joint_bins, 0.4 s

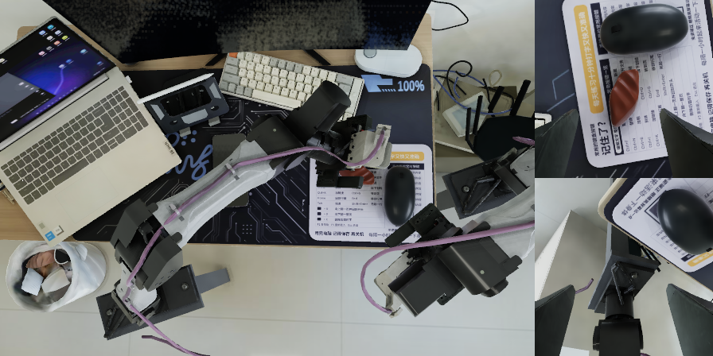R joints 110 86 72 -77 1 0, -70 -200 877, 3 -1 -100, 94 35 2, 86. L joints -68 123 102 -36 37 40, 117 -107 849, -38 -64 -67, -87 49 3, 77. Camera -4 7 1724, 17 6 -98, -32 -94 -12

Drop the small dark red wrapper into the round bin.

128 128 128 128 128 128 254 128 130 120 139 128 127 227
